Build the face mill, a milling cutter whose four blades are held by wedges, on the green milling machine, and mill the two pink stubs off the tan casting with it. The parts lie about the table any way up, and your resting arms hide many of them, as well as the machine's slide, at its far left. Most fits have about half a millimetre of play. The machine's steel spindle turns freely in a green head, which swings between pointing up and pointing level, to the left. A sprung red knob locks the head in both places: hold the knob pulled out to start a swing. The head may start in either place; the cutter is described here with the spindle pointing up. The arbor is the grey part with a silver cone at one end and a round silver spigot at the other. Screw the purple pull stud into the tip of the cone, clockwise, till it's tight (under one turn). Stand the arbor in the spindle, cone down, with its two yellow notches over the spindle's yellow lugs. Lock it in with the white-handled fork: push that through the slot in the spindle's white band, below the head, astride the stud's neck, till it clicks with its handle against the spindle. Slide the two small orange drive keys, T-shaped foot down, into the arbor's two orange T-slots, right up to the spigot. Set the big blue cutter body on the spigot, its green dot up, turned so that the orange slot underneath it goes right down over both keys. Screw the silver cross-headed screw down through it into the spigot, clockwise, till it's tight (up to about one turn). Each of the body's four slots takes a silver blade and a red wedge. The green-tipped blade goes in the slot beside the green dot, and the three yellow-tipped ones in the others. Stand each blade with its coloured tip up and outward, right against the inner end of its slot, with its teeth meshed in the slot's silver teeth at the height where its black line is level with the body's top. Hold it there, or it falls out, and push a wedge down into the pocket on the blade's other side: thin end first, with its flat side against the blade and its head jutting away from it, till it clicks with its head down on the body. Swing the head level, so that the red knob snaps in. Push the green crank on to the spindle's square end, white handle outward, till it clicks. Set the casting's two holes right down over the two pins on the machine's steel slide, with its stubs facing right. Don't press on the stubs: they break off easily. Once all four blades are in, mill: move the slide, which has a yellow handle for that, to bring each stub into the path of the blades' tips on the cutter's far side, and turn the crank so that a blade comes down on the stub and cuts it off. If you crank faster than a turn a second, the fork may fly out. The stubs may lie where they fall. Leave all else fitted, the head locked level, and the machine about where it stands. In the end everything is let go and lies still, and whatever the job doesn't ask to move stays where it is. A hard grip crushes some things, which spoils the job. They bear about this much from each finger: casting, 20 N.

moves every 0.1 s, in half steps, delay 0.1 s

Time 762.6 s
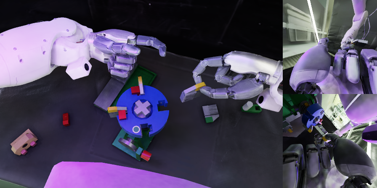C566 R535617307417546470533497406006e600614224 L503604319558460430576558529062e408583281

R519520494505502485497
R515516495503500487497
R515516493503500487497
R516518490503502485497
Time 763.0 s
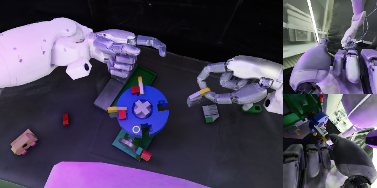C566 R539621305423557472531495405006e603610221 L503604319558460430576558529062e408583281

R517520492503502485497
R517522494503500485497
R515516495503500487497
R515516493503502487497
